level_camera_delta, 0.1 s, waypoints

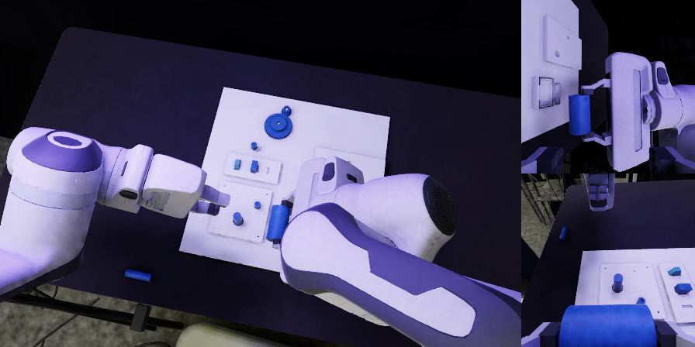R 40 663 145, -58 81 10, 21 3 98, 59. L -68 597 160, 93 30 -19, 30 -95 -6, 61. Camera 807, 0 94 33, 100 0 0

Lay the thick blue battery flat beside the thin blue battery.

R471465505512501541492 L500500500500500501500
